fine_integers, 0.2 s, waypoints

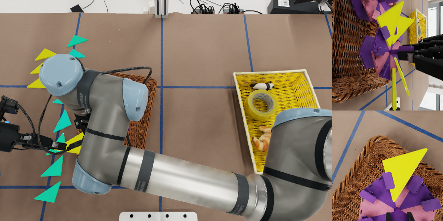R 390 166 160, 0 0 -100, -41 91 0, 27. L 312 281 188, -10 -86 -50, -4 -50 86, 5. Camera 189 -19 812, 35 -1 -94, -1 -100 1
38964,16569,16047,6546,-30713,-17,2699,31246,28116,18763,20979,-1017,-755,462

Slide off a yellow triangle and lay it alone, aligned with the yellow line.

38954,16543,16016,6683,-30687,-74,24,29874,38128,21512,20973,-1007,-767,0
